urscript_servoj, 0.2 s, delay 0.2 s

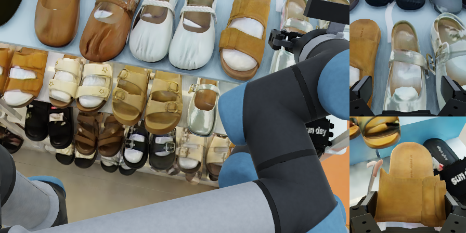R joints -166 -91 143 -182 -115 26, 434 -140 520, 67 -26 -69, -36 -93 1, 68. L joints -245 -84 89 -119 -50 -55, 520 -143 758, 71 -1 -70, -3 -100 -1, 77. Camera 114 24 1300, 35 7 -93, 20 -98 0
servoj([-2.8982, -1.5957, 2.4922, -3.1685, -2.0057, 0.4499]) # right
rq_move(51) # right
servoj([-4.2807, -1.4623, 1.5576, -2.0789, -0.8762, -0.9530]) # left
rq_move(25) # left

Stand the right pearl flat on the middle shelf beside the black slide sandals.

rq_move(169) # right
servoj([-4.2170, -1.3904, 1.5607, -2.2072, -0.8975, -0.8876]) # left
